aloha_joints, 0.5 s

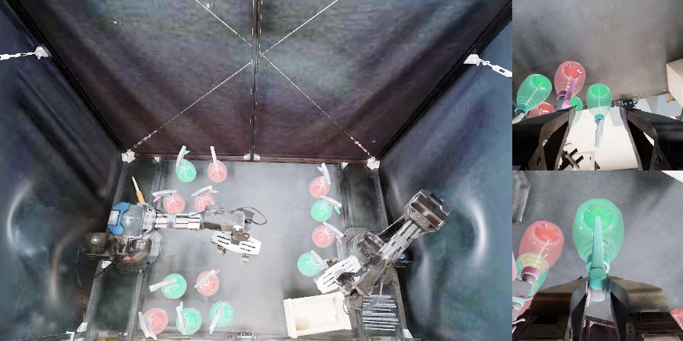R joints 44 -24 29 -23 89 -76, -83 -252 216, 35 22 -91, -51 86 1, 11. L joints 0 15 -23 -18 101 -78, -73 56 251, -29 8 -95, -27 -96 0, 51. Camera -229 8 1245, 44 -2 -90, 2 -100 3
[-0.008, 0.264, -0.398, -0.307, 1.769, -1.370, 0.81, 0.775, -0.419, 0.505, -0.409, 1.558, -1.320, 0.17]

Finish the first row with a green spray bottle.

[-0.115, 0.197, -0.196, -0.301, 1.826, -0.848, 0.84, 0.966, -0.589, 0.676, -0.361, 1.643, -1.134, 0.00]
